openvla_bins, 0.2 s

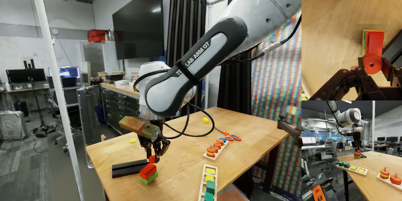R 9 213 563, 2 96 27, -78 -16 61, 35. Camera 436, -3 -97 -24

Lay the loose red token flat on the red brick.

128 136 130 129 128 128 0
